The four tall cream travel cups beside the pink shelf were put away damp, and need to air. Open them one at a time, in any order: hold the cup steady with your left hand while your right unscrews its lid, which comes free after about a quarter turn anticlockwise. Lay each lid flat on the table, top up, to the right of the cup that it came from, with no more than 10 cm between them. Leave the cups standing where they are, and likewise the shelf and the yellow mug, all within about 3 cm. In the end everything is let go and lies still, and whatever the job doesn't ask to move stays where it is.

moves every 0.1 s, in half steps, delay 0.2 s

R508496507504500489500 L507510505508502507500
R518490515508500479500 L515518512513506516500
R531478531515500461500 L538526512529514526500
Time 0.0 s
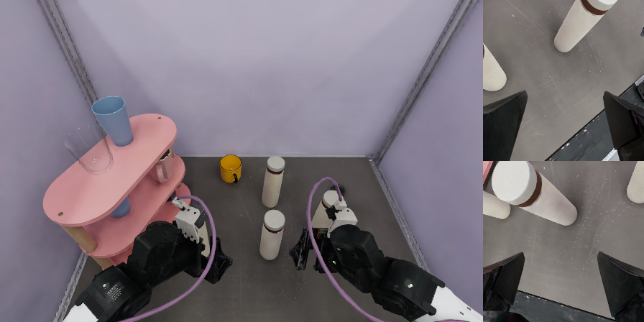C547 R547660325469560574594531515089 L489654320564547561577466446089

R545462545522500446500 L559522520543522533500
R566438574526518443500 L588522520552522532500
R588426595524538443500 L608522526553518529500
R600430610517564461500 L632524528546502513500
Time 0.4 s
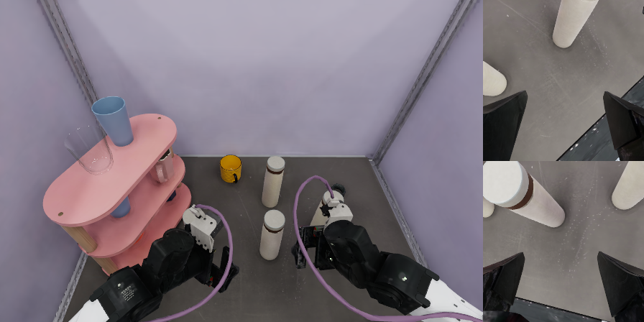C547 R550659329479561576598512518089 L496661318564550557573483434089

R603438611513580477500 L650522528537490499500
R604452605511586487500 L665510532530476482500
R601458600514590492500 L675498536525468467500
R594470597514584497500 L674488544524462458500
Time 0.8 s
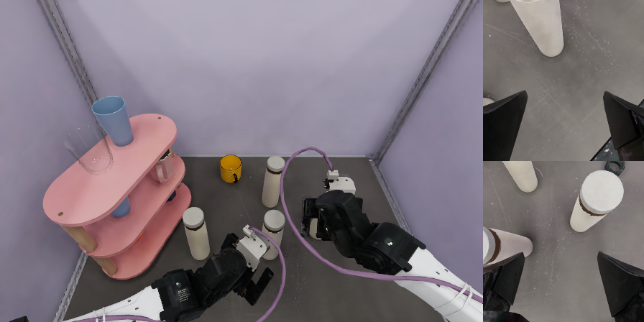C547 R562651346512558580599495488089 L518674317562552559568502427089

R588482595514578497500 L675474553528462449500
R570492575511560498500 L661470571535462451500
R554494556510546497500 L646478583541464458500
R534488528509528499500 L624482607547460466500
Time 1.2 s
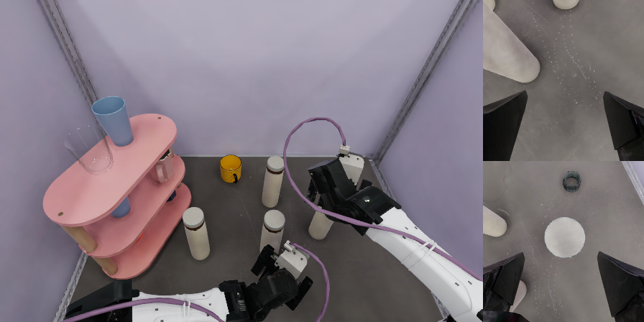C547 R573651362541556572588494454089 L542685320557543570576504435089

R524480511509520499500 L608484622552460470500
R515478501509512499500 L588482629548462469500
R506480500508506501500 L573482634544466463500
R506482500508506501500 L547478618532472465500
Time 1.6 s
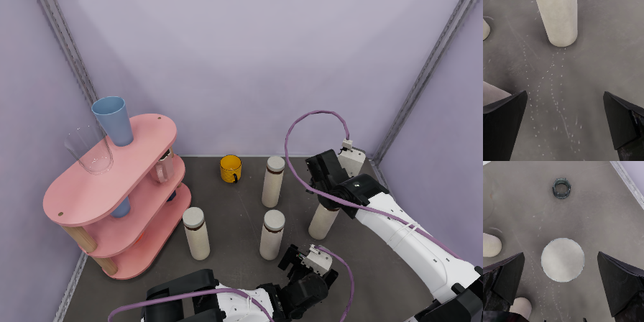C547 R575652365546556568585495447089 L560695333549525583584509447089

R508482501508506501500 L532476597525480469500
R508482501506506500500 L518462556517488477500
R508482501506506500500 L515454529513492482500
R508482501506506500500 L514452509509498486500
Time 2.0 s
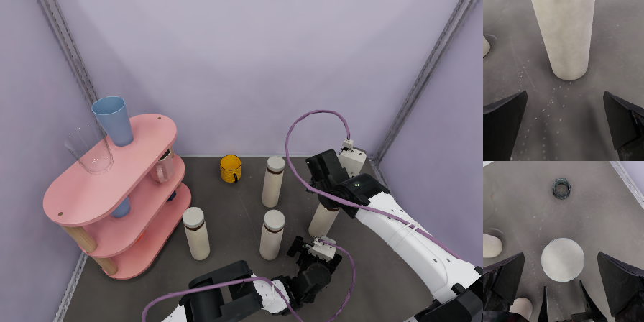C547 R575652365546556568584495447089 L565700348542512590590506457089

R508482501508506501500 L517456500506500489500
R508482501508506501500 L515460499505502491500
R508482501506506500500 L515462501505500491500
R508482501506506500500 L515462499505500491500
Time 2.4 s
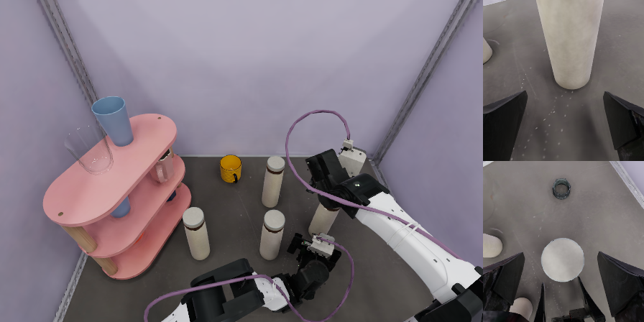C547 R575652366546556568584495447089 L565699349541510591591505458089

R506482500506506500500 L515462501505500491500
R506482500506506500500 L515462501505500491500
R508482501506506500500 L515462499505502491500
R508482501506506500500 L515462501505500491500
R508482501506506500500 L515462501505500491500
R508482501506506500500 L515462501505500491500
R508482501506504500500 L515460501505500491500
R508482501506504500500 L515462501505500491500
R506484500507504498500 L513462500505500491500
R508484501507504498500 L513464500505500491500
R509484499507504498500 L513464500505500491500
R508484501507504498500 L513464500505500491500
R506484500507504498500 L513464500505500491500
R506484500507504498500 L513464500505500491500
R509484499507504498500 L511468500505500493500
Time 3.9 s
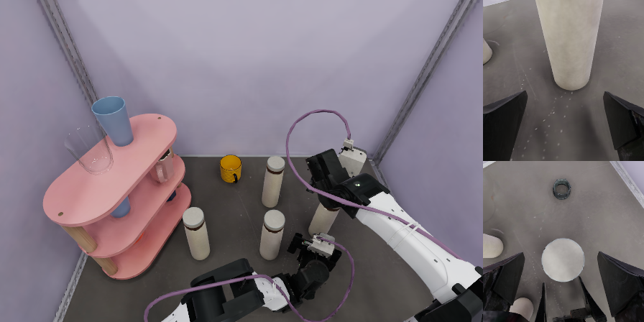C547 R575651366546556568584496446089 L565698349542509591591505458089

R509486499506504500500 L506474500502500494500
R508486501506504500500 L502484501
R506484500506504500500 L499488502
R506486500507504498500 L499488502
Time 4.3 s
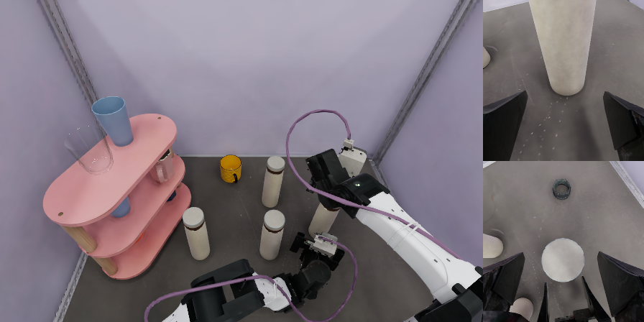C547 R575651366547556568584496446089 L567695348542507590590503457089

R506484500507504498500 L499488502
R506484500507504498500 L499488502
R508486501507504498500 L499488502
R507498498506504500500 L509494522503500497500
R507512498506504500500 L518500543506500496500
R504512500506504500500 L516504542505500498500
R505520498505504498500 L517530547504500501500
R504514500507504498500 L508564548501500509500
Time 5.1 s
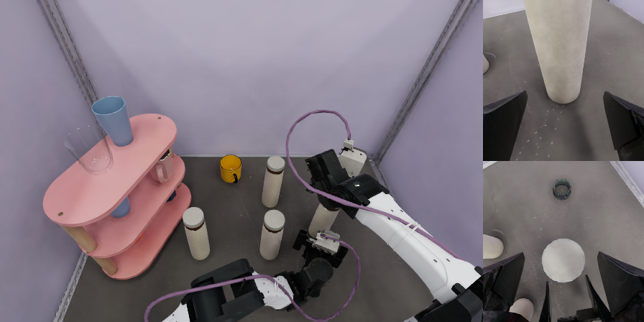C547 R575653365547556568584495446089 L571688351542501591591498458089

R504518500507504498500 L512576547500502511500
R507510498506504500500 L506570534500504511500
R506506500508504501500 L507560528500504511500
R506502500508504501500 L508550524501504509500
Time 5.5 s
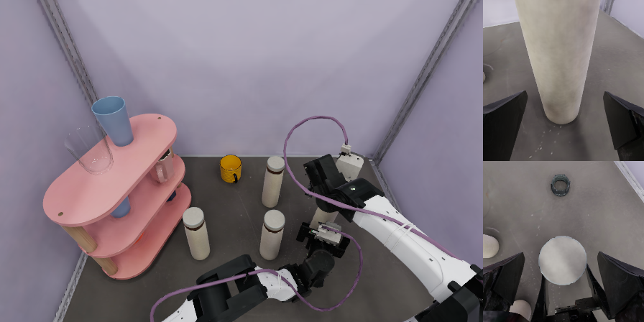C547 R575657365547557567584494446089 L572691357541499591591499459089

R505504498509504499500 L512548526502504507500
R505504498507502498500 L507554526502504507500
R507502498507502498500 L503560527501504509500
R507500498508504501500 L501560526499504508500
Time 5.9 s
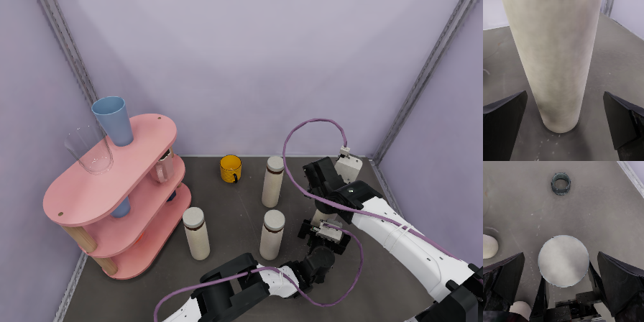C547 R575659365547557568584495446089 L575691360541497591591499459089

R507500498508504501500 L504556525499504508500
R508500496507502498500 L503552520499502508500
R506498496507502498500 L501550513499502508500
R507494498507502498500 L498554510498504510500
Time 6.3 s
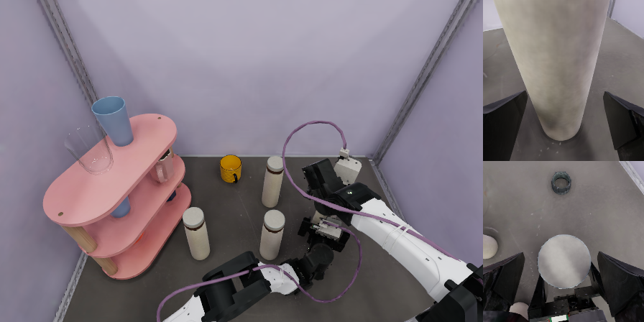C547 R575660366547556568584496446089 L575692362541496591591499459089

R507492498507502498500 L495556507498504512500
R508492496505502498500 L495556507496504509500
R508492496505502498500 L495556509496502509500
R508492496 L495558509496502509500
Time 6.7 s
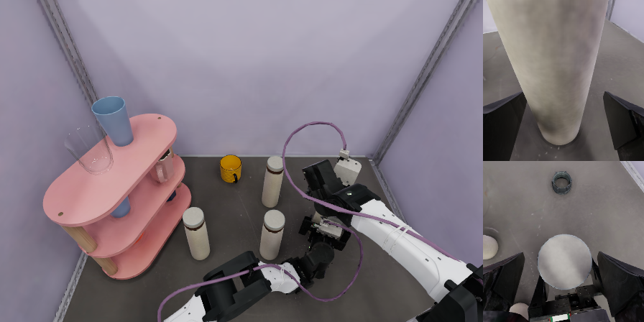C547 R575660366547556568584496445089 L576691363541496591591499459089

R508492496 L495556509496502509500
R508492495 L495556509496502509500
R508492496505502498500 L495556509496502509500
R508492496 L495556509496502509500
R508492496505502498500 L493556508496502509500
R508492495 L493552506496502509500
R508492495 L496536505497502507500
R508494496 L497516501
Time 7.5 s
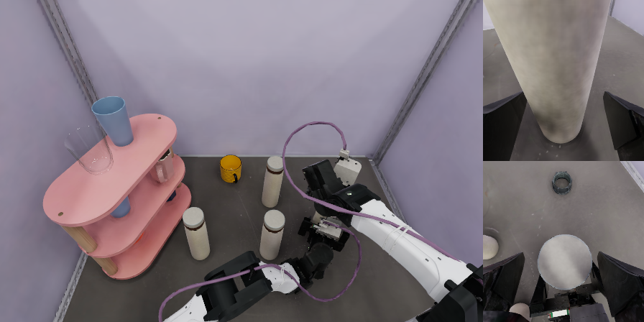C547 R575660366547556568584496445089 L575697363541498591591501459089

R507494498 L500512500
R505498498 L500512500
R507498498 L498512499
R505498498 L498512499
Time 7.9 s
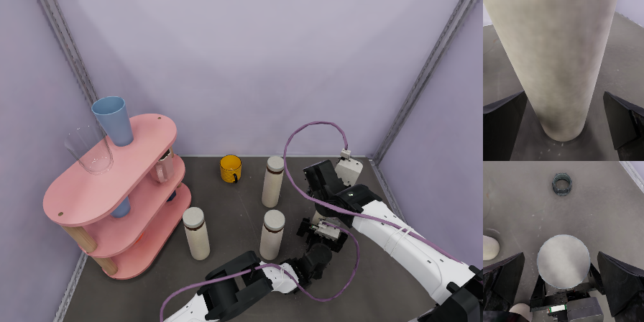C547 R575660365547555569584497445089 L575697363542498591591501458089

R505498498 L498512499
R505498498 L498512499
R505498498 L498512499
R505498498 L498512499
R505498498 L497512501
R503498497 L497512501
L497512501
L496510500
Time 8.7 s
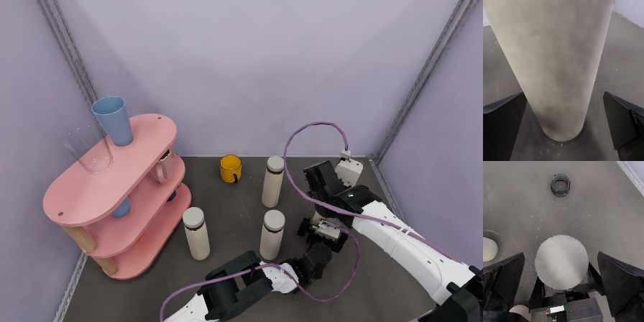C547 R575660365548554569583497445089 L575697363542498591591501458089

L496512499
L496512499
R500500500500500500460 L496512499499500502460
R500498500500500500460 L496510499499500502460
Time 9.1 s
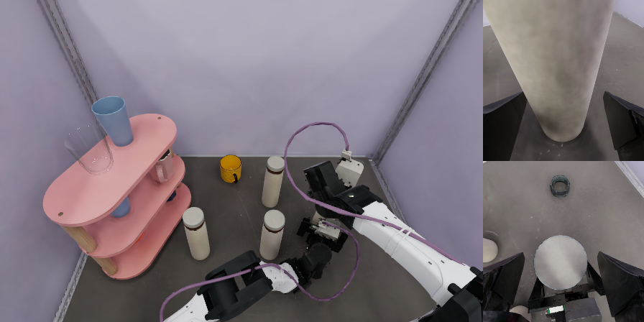C547 R576660365548554569583497444089 L575697364542498591591501458089

R500498500500500500466 L496510499499500502468
R497500501499500502486 L499512497500500504484
R497500501499500502486 L499510497500500504483
R497500501499500502486 L499512497500500504483
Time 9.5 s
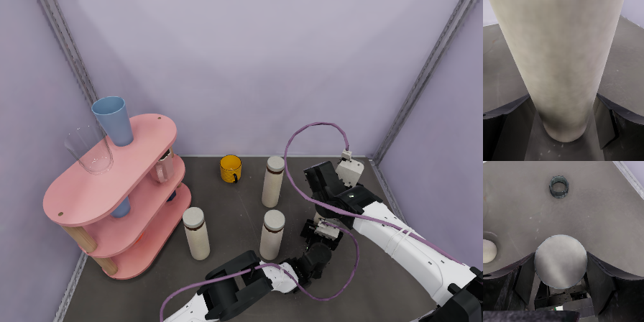C547 R576660365549554569583496444059 L575697364542498591591501458063

R492498504501486503490 L499506497499500502490
R487498506500472504490 L501500498
R482496508500452504490
R474494512500434504490
R471494510499422502490
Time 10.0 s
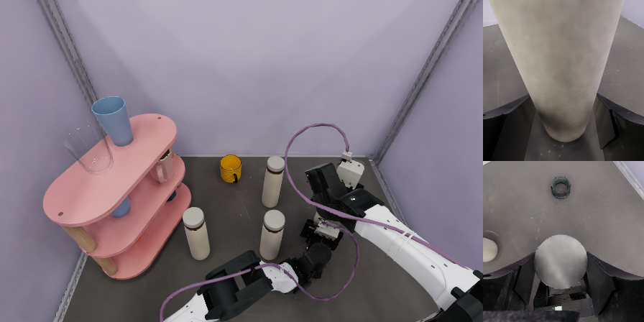C547 R576660365544553573586497449059 L575697364542498591591501458063

R466496511500414500490
R465496508500410500490
R463496507500408500490
R460498504500408500490
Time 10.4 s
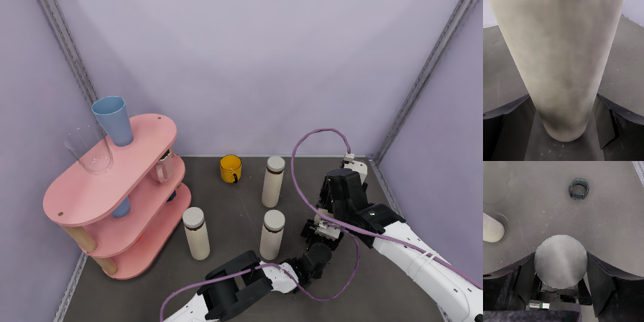C547 R576660365520553582597499478059 L575697364543498590590503457063

R460498500501406498490
R460500498500406500490
R461500496499406502490
R462500494499406502490
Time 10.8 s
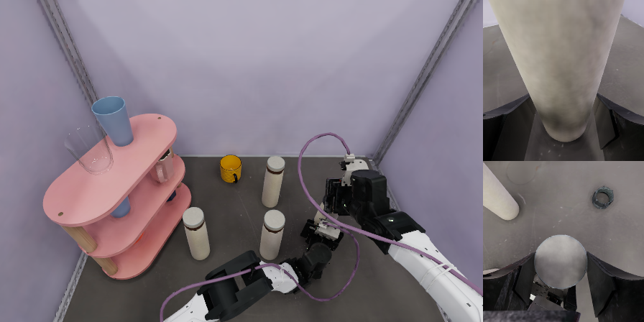C547 R575660365490555583599499513059 L575697364543498590590502457063

R462500492499408504490
R463500490498408506490
R466500489498410506490
R469500486497412507490
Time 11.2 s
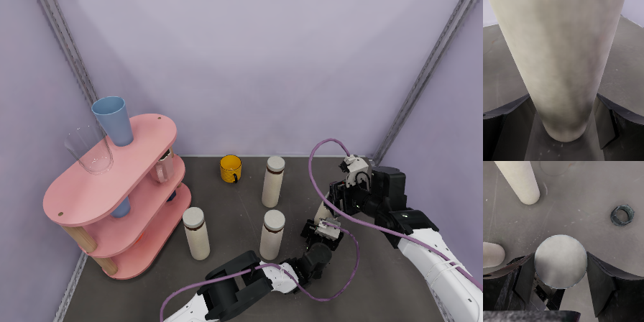C547 R574660365461555574588499547059 L575697364543498590590501457063

R470500482497416507490
R474500484498428510490
R478498485498442510490
R481492489498460510490
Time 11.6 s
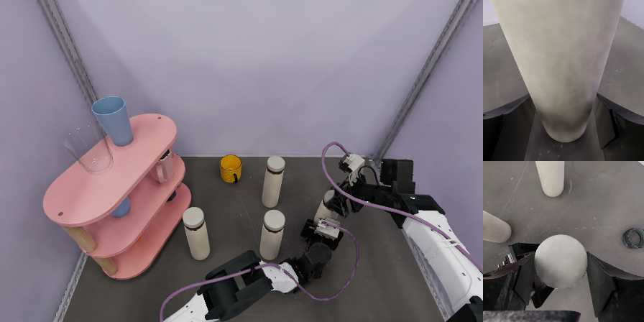C547 R573659365439556556568499574059 L575697364542498591591500458063

R484484492496476509490
R485464490496484511490
R485442488495488513490
R485426488495488513490
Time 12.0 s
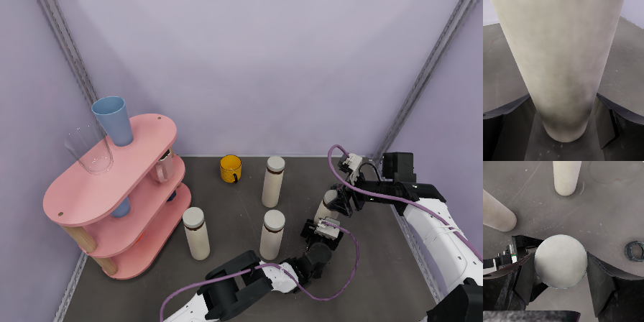C547 R573659364434557550559498581059 L575697364542498591591500458063

R483420487495488513490
R484438492495488513490
R485456494495488513490
R485478494495488513490
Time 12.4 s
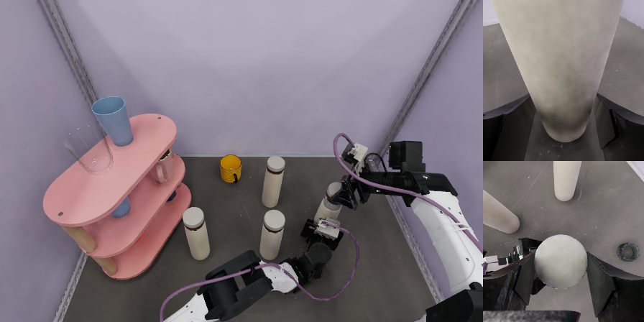C547 R573647364434556550559497581059 L575697364543498590590501457063

R484488496495488513490
R484490496498490512490
R485490499500492511490
R487486500503492510490
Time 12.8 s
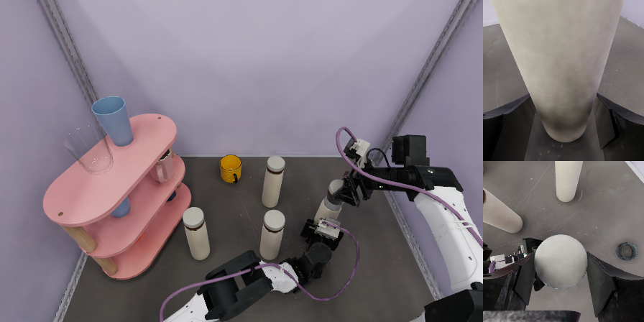C547 R573646364434557549559499581059 L575697364543498590590501457063

R487488500503492510490
R487488500503492510490
R487488500501492509490
R487488500501492509490
R487488500501492509490
R487488500503492510490
R487488500503492510490
R487488500503492510490
R487488500501492509490
R487488500501492509490
R487488500501492509490
R489488500501494509490
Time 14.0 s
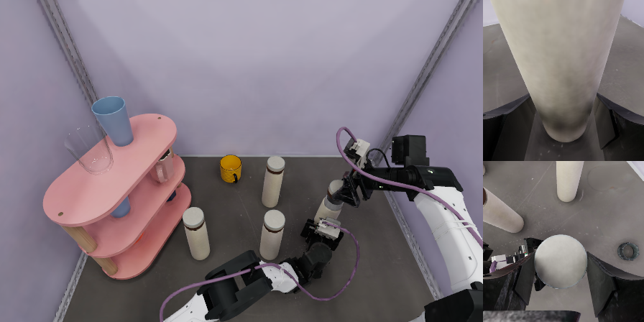C547 R573646364433557549558499581059 L575697364543499590590501457063

R489488500501494509490
R489490500502494507490
R491490501502494507490
R491490501502494507490
R491490501502494507490
R491490501502494507490
R491490501502494507490
R491490501502494507490
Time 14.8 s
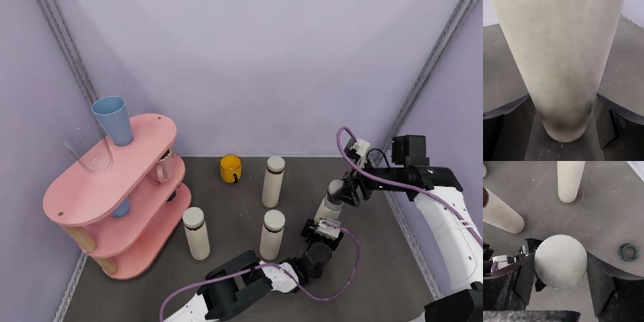C547 R572646363433556548558499582059 L575697364543499590590501457063

R495492502500496504490
R499496504
hold
hold
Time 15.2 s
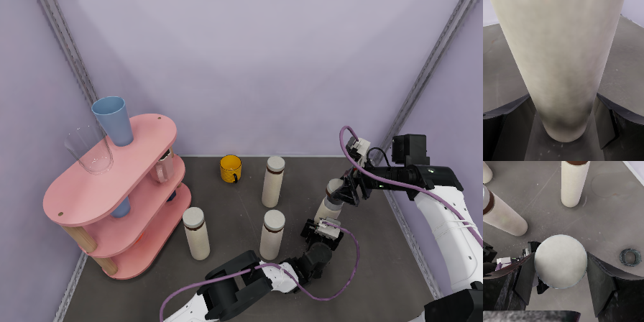C547 R571644364430554547556500583059 L575697364543499590590501457063

hold
hold
R513494499502504507490
R527486497506506513490
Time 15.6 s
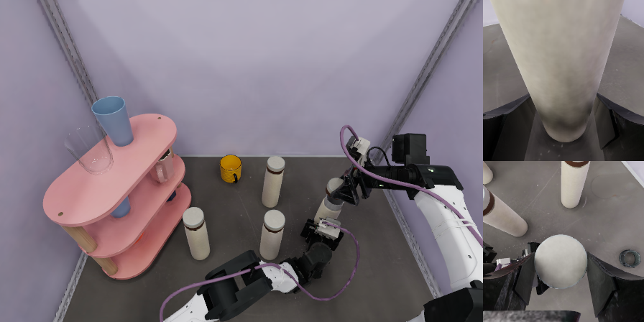C547 R571644364430554547556500583059 L575697364543499590590501457063

R564480500513516518490
R593478503518522520490
R612524504517522511490
R616564505516518502490
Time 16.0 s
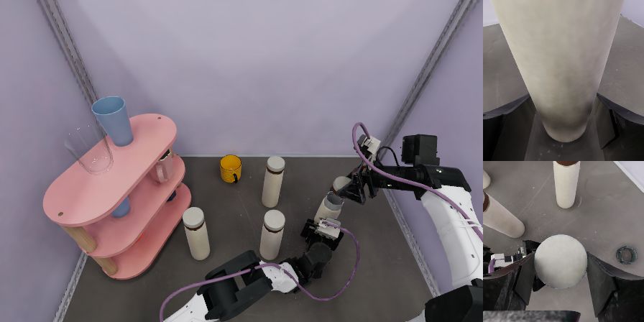C547 R580644365431548554562502578059 L575697364543499590590501457063

R585622502507504494490
R558658500499494491490
R531674503498484489490
R519684501496478488490
